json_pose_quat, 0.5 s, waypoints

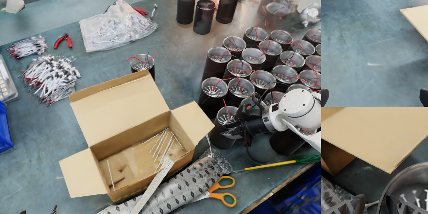R 371 -300 137, 40 51 -76, 79 -61 0, 22. L 349 311 135, 77 -19 -61, -24 -97 0, 82. Camera 113 46 828, 52 -22 -83, -38 -92 0
{"right": {"position": [0.371, -0.300, 0.137], "rotation": [0.150, -0.842, -0.415, -0.309], "gripper": 0.022}, "left": {"position": [0.349, 0.311, 0.135], "rotation": [0.055, 0.891, -0.108, 0.438], "gripper": 0.082}}

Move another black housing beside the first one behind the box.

{"right": {"position": [0.372, -0.301, 0.135], "rotation": [0.149, -0.844, -0.413, -0.309], "gripper": 0.000}}
